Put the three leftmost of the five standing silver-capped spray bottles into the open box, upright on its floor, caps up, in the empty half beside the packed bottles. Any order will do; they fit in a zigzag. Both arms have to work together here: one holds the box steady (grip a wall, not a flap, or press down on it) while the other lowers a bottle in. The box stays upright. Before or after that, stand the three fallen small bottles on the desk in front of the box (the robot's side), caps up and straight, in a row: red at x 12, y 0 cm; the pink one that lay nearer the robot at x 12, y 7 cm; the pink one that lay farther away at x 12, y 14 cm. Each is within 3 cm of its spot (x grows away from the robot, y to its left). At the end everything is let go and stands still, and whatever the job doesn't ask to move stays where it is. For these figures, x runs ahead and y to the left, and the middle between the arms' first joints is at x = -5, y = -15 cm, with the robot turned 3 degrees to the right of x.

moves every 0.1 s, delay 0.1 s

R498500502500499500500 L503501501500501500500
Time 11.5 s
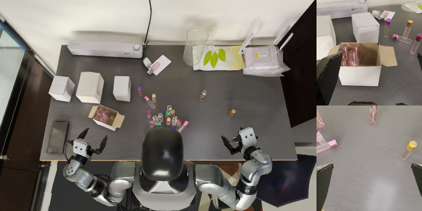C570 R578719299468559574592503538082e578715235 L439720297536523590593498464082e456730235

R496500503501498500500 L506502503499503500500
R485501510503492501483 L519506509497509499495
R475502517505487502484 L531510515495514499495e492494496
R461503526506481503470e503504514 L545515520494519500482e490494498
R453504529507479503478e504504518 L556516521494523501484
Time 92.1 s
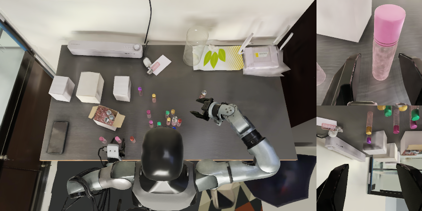C570 R538710323440569540451507413049e587673265 L455759299507536593600501492041e431707246

L493503499499496501500
L493504498498496501500
L493503498498497501500
L493503499499497501500
L493500494499497501500
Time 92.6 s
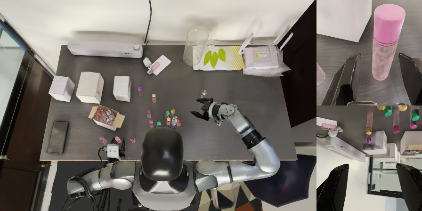C570 R538710323440569540451507413049e587673265 L455759299507536593600501492041e431708246

L493498489499497501500
L489484477500499501500
L485471470502501501500
L480462476502500500509
L479459489502499499509
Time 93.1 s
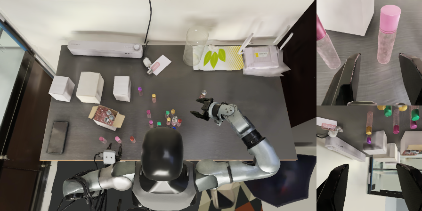C570 R538710323440569540451507413049e587673265 L452753290509537593599503490042e429701244

L482469499501496499506
L486481502500494498500
L491493502500494499500
L492498500499495500500
L492501499499495501500
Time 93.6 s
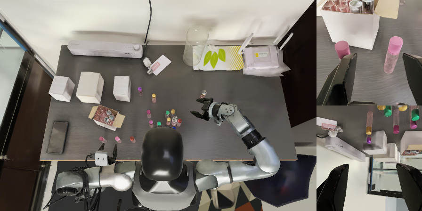C570 R538710323440569540451507413049e587673265 L448743289510535593599501489049e427691248

L493502499498496501500
L493502499499497502500
L493503498498497502500
L492503498498496502500
L492503498498496502500
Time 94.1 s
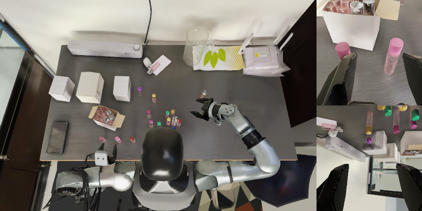C570 R538710323440569540451507413049e587673265 L448742289509534593600500490049e427691248

L493503498499496502500
L493503498499496502500
L493503498499497501500
L493503498498497501500
L492503498498497502500
L492504498498496502500
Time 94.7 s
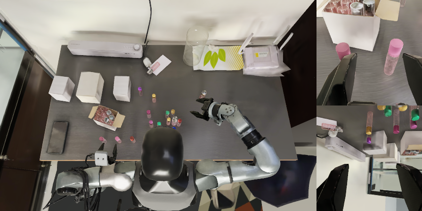C570 R538710323440569540451507413049e587673265 L448742289509534594600500490049e427691248

L492504498498496502500
L492504498498496502500
L492504498498496502500
L492503498498496502500
L492503498498496501500
L492503498498496501500
L492504498498496501500
L492504498498496502500
L492504498498496502500
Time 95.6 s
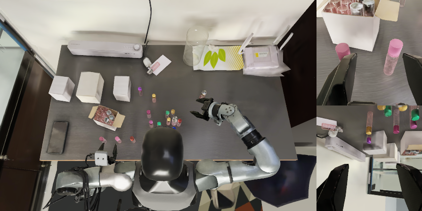C570 R538710323440569540451507413049e587673265 L448742289509534594599500490049e427691248

L492504498498496502500
L492504498498496502500
L492504498498496502500
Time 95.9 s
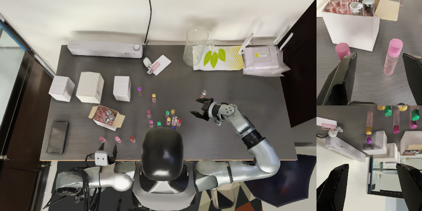C570 R538710323440569540451507413049e587673265 L448742289509534594599500490049e427691248

done
